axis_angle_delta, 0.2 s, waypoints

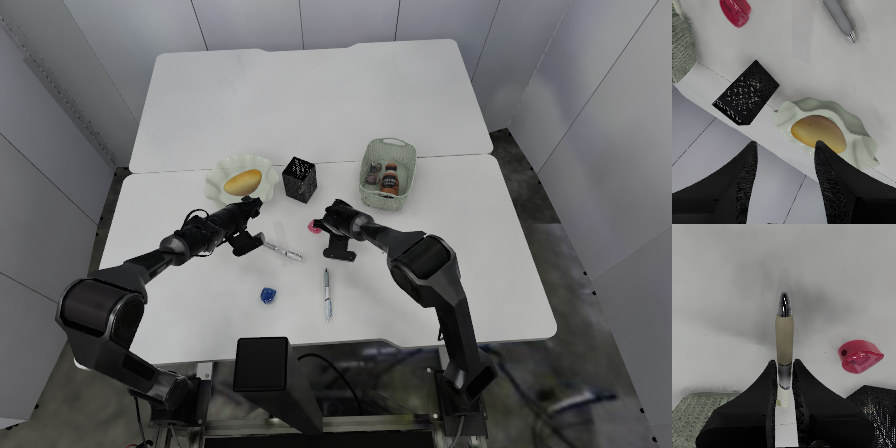R 406 -67 48, 38 -5 -93, 15 99 1, 10. L 417 170 151, 72 -23 -66, -19 84 -50, 46. Camera -124 -49 963, 52 0 -86, -2 -100 -1

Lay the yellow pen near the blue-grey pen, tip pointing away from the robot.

right position: -0.2 -0.2 0.0; rotation: 0.26 0.28 -0.92 3.1; gripper: 0.0
left position: 0.0 -0.1 -0.2; gripper: 4.6
